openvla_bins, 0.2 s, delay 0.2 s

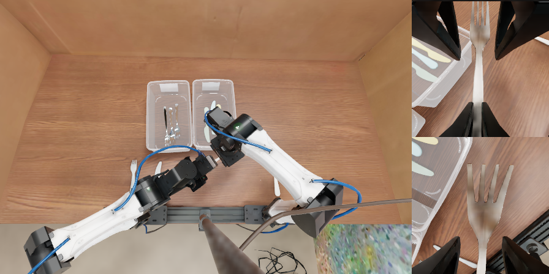R 58 66 744, -12 35 93, 58 79 -22, 41. L 4 102 734, 62 -21 75, 55 80 -23, 9. Camera 899, 4 -32 -95

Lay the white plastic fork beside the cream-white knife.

128 128 127 128 127 128 113 128 127 128 128 128 128 0
